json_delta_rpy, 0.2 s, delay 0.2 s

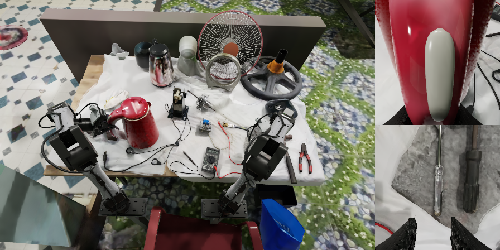R 297 -428 99, 14 4 -99, 29 -96 0, 32. L 330 302 190, 36 -79 -49, -91 -42 0, 27. Camera -183 -42 996, 54 -1 -84, 1 -100 2

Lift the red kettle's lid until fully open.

{"right": {"position": {"x": 3.7, "y": 54.1, "z": 16.1}, "rotation": {"roll": 5.2, "pitch": -5.5, "yaw": 0.0}, "grip": 0.55}, "left": {"grip": 0.00}}
